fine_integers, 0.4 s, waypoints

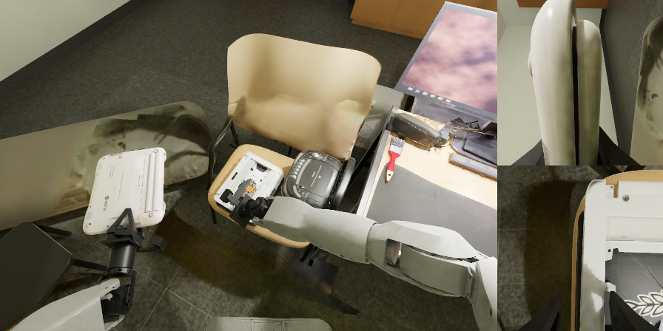R 527 130 -201, 32 48 -82, 87 -50 5, 40. L 410 398 50, 99 11 -2, -2 -1 -100, 29. Base. Camera 162 63 686, 54 2 -84, 2 -100 -1
52734,13043,-20106,-23810,-14076,-7949,3994,41047,39845,5005,-12827,11381,-11214,2937,0,0,0

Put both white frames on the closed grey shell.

52239,11979,-14385,-23829,-14037,-7942,4010,40733,39615,4775,-12815,11422,-11238,0,0,0,0
